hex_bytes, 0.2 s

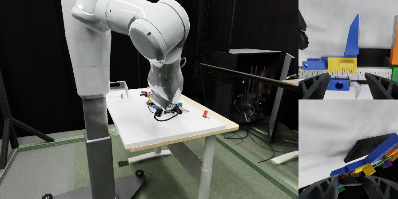R 105 338 897, 16 52 84, -75 -49 45, 34. L 103 297 995, 1 100 2, -53 -1 85, 45. Camera 422, 0 32 95, 100 0 0

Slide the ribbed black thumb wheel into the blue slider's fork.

7C27048208918214B9FFF8068058017F68098066C3
